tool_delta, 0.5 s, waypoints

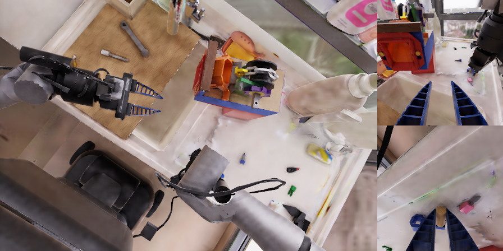R 173 725 -82, 24 97 -5, -40 14 90, 16. L 1 582 106, 97 17 -17, -18 -1 -98, 33. Camera 743, 15 98 8, 99 -15 0

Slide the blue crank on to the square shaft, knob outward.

R445539464484507526484 L500500500500500500499
